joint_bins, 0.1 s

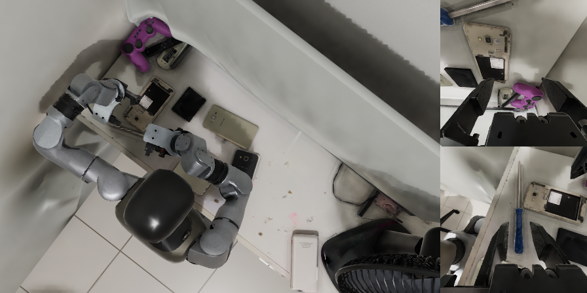R joints -71 3 49 -18 19 85 46, 137 154 61, -21 61 -76, 95 32 -1, 34. L joints 82 99 91 -8 51 -70 -26, 187 309 69, 26 4 -96, -11 99 1, 81. Camera 113 -88 1372, 9 7 -99, 60 -80 0

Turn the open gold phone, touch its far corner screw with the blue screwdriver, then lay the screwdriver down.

done
